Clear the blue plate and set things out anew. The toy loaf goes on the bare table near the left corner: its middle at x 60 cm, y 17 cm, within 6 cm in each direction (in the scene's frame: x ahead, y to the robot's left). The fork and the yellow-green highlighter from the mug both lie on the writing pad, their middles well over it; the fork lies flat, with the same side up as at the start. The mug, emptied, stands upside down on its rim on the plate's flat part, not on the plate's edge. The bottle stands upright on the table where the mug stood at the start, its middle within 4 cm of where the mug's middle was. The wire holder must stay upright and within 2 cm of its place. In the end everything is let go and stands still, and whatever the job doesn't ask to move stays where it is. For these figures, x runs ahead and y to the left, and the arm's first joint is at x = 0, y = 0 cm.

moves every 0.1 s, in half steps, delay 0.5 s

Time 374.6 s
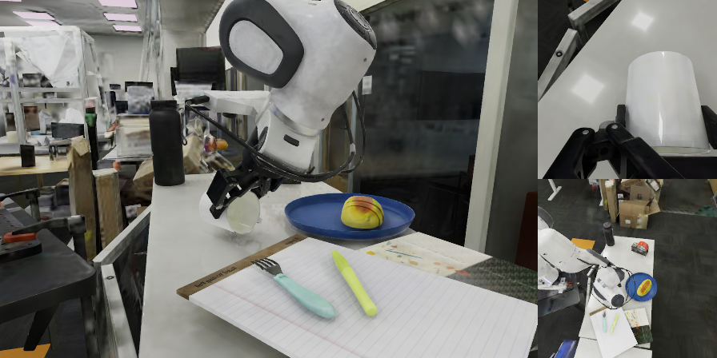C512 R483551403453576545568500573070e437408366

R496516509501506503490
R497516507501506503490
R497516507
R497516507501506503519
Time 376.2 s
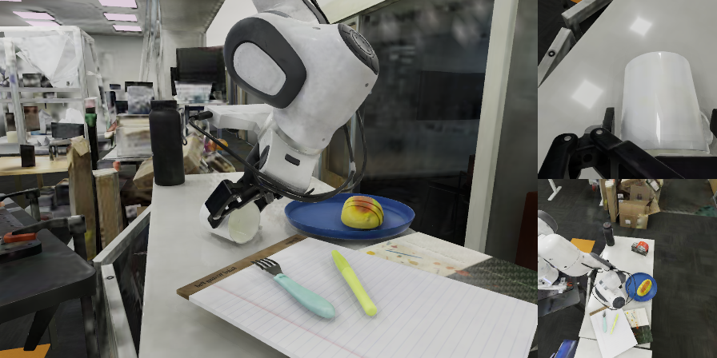C512 R483555404451574547570500572089e439412366

hold
hold
hold
hold
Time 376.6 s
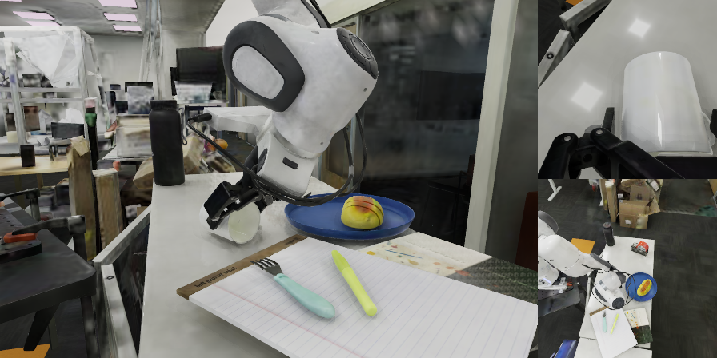C512 R483555404452574548570500571089e440412366

hold
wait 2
R501482498
R502466496
R502420496499498497500
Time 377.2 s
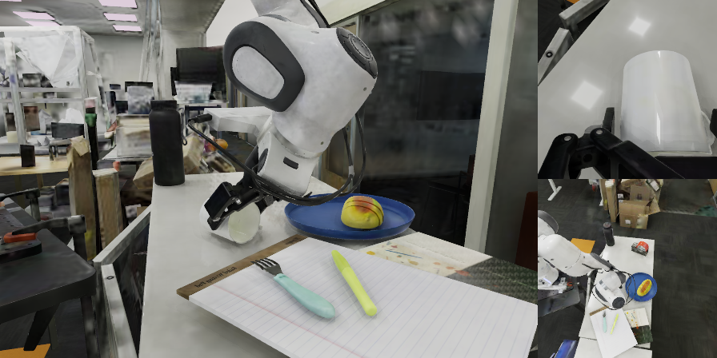C512 R483556404452574547570500571089e440412366

R499380497
R477356527498488495500
R452350553496478489500
R433378571493472486500
R421408579491470485500
R418434571491470485500
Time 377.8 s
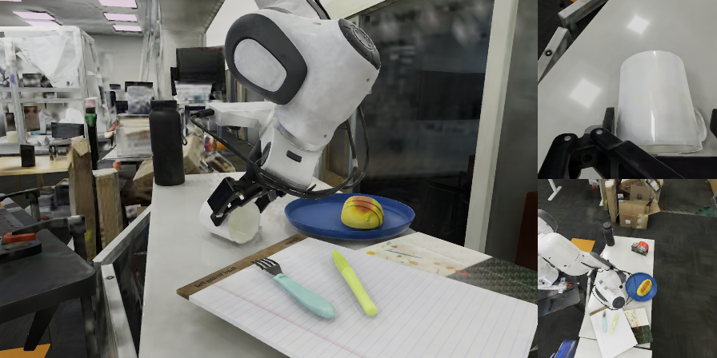C512 R485550404453575547570498572089e437408367

R435460543490478487500
R443466536489478486500
R445466535489476484500
R445462546490474483500
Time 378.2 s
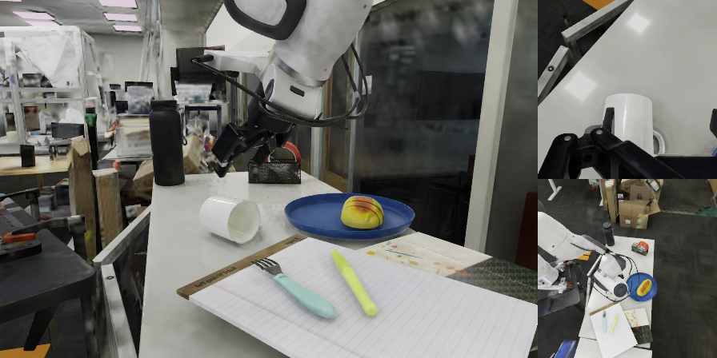C512 R482531415454578543561493579089e427398371

R453466538490478483500
R452464540490476483500
R452462540490476483500
R449458545489474480500
